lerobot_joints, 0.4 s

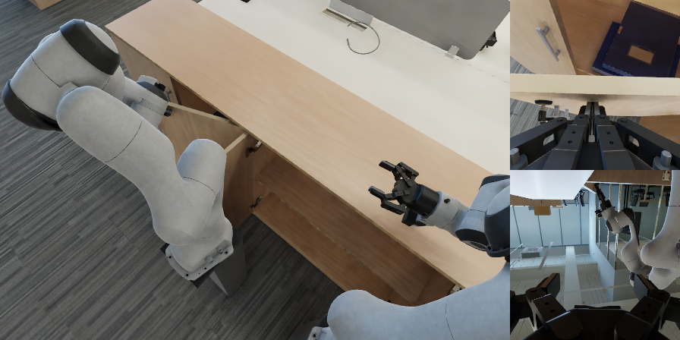R joints -14 21 7 -136 73 78 -22, 389 -45 562, -20 97 12, -98 -21 1, 85. L joints 117 35 -46 -140 -24 181 37, 223 743 357, 44 16 -88, 37 -93 1, 1. Camera -128 -54 1278, 37 33 -87, 67 -75 0
{"right_j1.pos": -14.4, "right_j2.pos": 21.3, "right_j3.pos": 6.7, "right_j4.pos": -136.3, "right_j5.pos": 72.9, "right_j6.pos": 78.0, "right_j7.pos": -22.3, "right_grip.pos": 100, "left_j1.pos": 116.9, "left_j2.pos": 35.0, "left_j3.pos": -45.9, "left_j4.pos": -139.8, "left_j5.pos": -23.8, "left_j6.pos": 181.1, "left_j7.pos": 37.0, "left_grip.pos": 2}

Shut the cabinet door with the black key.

{"right_j1.pos": -14.4, "right_j2.pos": 21.3, "right_j3.pos": 6.7, "right_j4.pos": -136.3, "right_j5.pos": 72.9, "right_j6.pos": 78.0, "right_j7.pos": -22.3, "right_grip.pos": 100, "left_j1.pos": 121.4, "left_j2.pos": 45.0, "left_j3.pos": -51.1, "left_j4.pos": -133.9, "left_j5.pos": -18.4, "left_j6.pos": 178.7, "left_j7.pos": 43.9, "left_grip.pos": 0}
